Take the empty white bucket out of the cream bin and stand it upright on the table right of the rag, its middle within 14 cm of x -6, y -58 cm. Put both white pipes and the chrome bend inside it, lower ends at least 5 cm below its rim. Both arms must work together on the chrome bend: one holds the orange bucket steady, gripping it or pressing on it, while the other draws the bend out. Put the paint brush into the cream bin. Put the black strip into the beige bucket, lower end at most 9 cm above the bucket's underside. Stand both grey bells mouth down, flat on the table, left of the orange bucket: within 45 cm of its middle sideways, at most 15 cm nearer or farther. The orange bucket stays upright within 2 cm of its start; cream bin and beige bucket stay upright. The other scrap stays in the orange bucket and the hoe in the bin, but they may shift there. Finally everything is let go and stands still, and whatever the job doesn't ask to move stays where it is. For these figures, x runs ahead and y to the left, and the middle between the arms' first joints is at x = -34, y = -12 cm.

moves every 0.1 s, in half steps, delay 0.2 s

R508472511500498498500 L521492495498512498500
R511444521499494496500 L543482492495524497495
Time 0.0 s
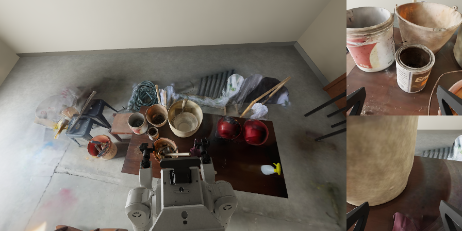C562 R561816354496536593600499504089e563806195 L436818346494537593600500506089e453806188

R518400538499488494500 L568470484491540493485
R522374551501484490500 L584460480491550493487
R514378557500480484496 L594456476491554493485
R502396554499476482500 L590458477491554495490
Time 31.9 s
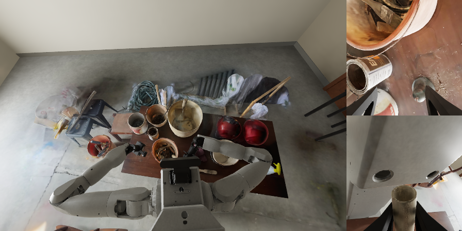C562 R517771284451530418418454533025e645747291 L430814330544587522456542420060e346726237

R527436508492496501490 L524430482485492456500
R519456505496498501490 L526432482485492454500
R508480503 L522440485486494460500
R502490502 L516450486487494466500
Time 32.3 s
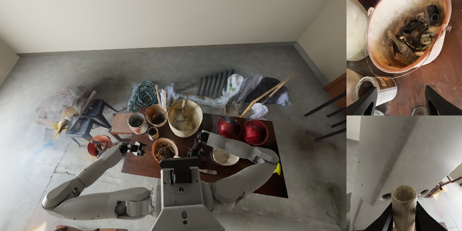C562 R524756286453523415417455533025e649740289 L438800325570570516475544414060e345718233

R500496500 L511466490493496477500
L507476493494496485500
L502488498497498494500
L500494498
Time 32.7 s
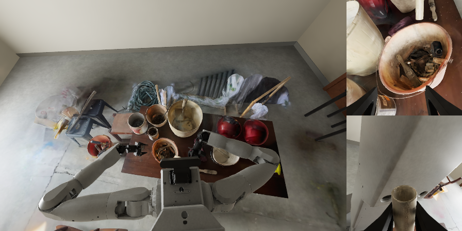C562 R524755286453523414417455533025e649739289 L442790323583554513488541410060e345714232

hold
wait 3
R520492513495506493490
R540484525492514487490
R560478538491522479490
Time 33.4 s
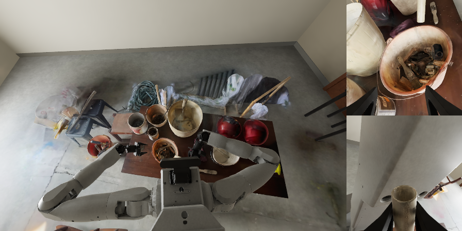C562 R524754286453522414417456534025e650738288 L441789323584552514490540409060e345713231

R569476547490524475490
R576474550490526473490
R578472551488530471490
R587468556487532469490
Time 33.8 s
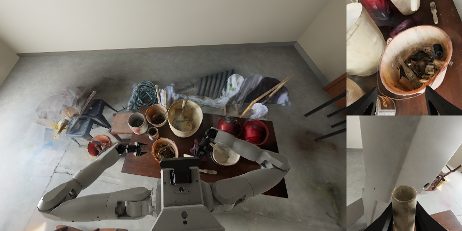C562 R536749292446523419417471547025e656730278 L441789323584552514490540409060e345713231

R595464559485534468490
R600464564485536466490
R603466566485538464490
R601478568485536464490
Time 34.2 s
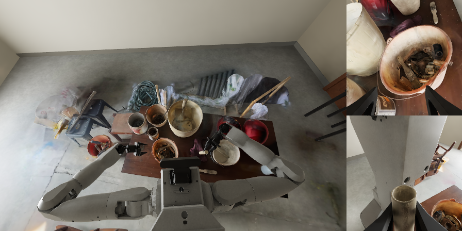C562 R553742303436528429425494566025e662721264 L441789323584552514490540409060e345713231

R599488569485536464490
R595518573485536464490
R590540576483536466490
R573572572484532470490
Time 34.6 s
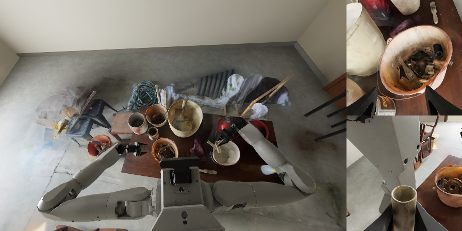C562 R572739316428539442446520581025e665715254 L441789323584552514490540409060e345713231

R558598566486526474490
R536622555487518480490
R519628550490514485490
R506632544490510489490
